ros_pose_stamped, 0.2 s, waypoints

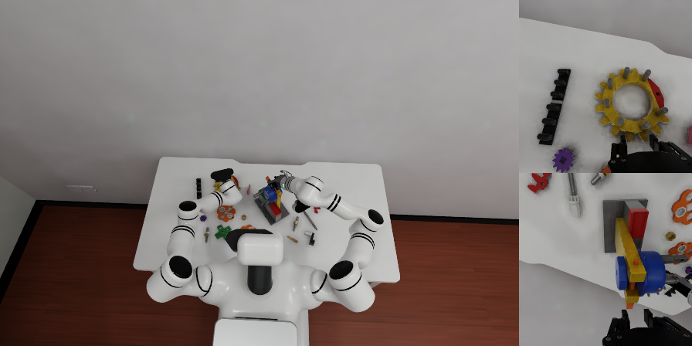R 466 -35 239, 52 37 -77, -56 83 2, 27. L 489 173 32, 38 13 -91, 30 -95 -1, 40. Camera -157 -18 1373, 50 3 -87, 4 -100 -2
right_pose: {position: {x: 0.4662, y: -0.0347, z: 0.2392}, orientation: {x: -0.273, y: 0.901, z: 0.110, w: 0.320}}
right_gripper: {position: 0.0272}
left_pose: {position: {x: 0.4895, y: 0.1730, z: 0.0321}, orientation: {x: -0.967, y: -0.147, z: -0.203, w: 0.034}}
left_gripper: {position: 0.0404}

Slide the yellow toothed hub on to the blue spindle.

right_pose: {position: {x: 0.4662, y: -0.0348, z: 0.2391}, orientation: {x: -0.273, y: 0.900, z: 0.110, w: 0.321}}
right_gripper: {position: 0.0275}
left_pose: {position: {x: 0.4913, y: 0.1722, z: 0.0271}, orientation: {x: -0.967, y: -0.147, z: -0.204, w: 0.032}}
left_gripper: {position: 0.0405}
